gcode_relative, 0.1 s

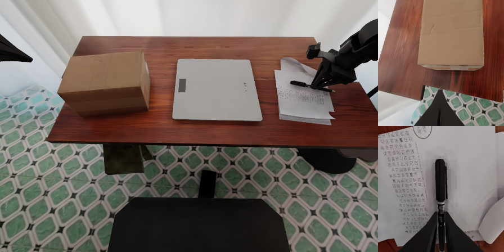R 611 -376 23, 5 20 -98, 95 -31 -2, 10. L 556 422 170, 31 -54 -78, -95 -16 -27, 0. Base. Camera 220 22 432, 50 2 -87, 1 -100 -1

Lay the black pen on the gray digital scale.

T1 G91 G1 X2.7 Y4.7 Z14.3 A-0.2 B-0.1 C-1.5 S0.0
